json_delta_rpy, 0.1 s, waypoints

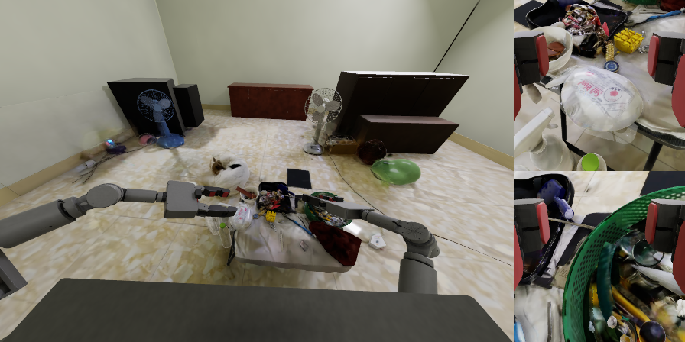R 728 -325 96, 77 36 -53, 24 -93 -29, 106. L 615 155 173, 37 -79 -50, -92 -40 -4, 106. Base. Camera 133 3 760, 79 2 -62, 3 -100 1

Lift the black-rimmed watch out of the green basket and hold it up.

{"right": {"position": {"x": -2.1, "y": -37.0, "z": -5.6}, "rotation": {"roll": -10.6, "pitch": -7.2, "yaw": 16.2}}, "left": {"position": {"x": -0.2, "y": 0.1, "z": 0.6}, "rotation": {"roll": -0.1, "pitch": 0.2, "yaw": -0.1}}}
